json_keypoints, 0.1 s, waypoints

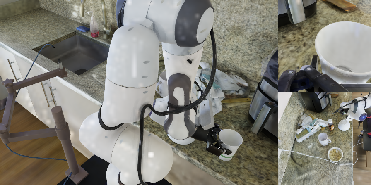R 419 -154 66, 48 -76 -44, -85 -53 1, 82. Camera -265 -279 816, 59 51 -63, 65 -76 0
{"arm": {"points": [362.1, -62.7, 118.8, 462.5, -126.8, 65.4, 375.8, -181.3, 66.0]}}

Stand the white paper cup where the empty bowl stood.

{"arm": {"points": [360.8, -60.9, 137.9, 460.8, -125.6, 85.0, 374.5, -179.2, 85.1]}}
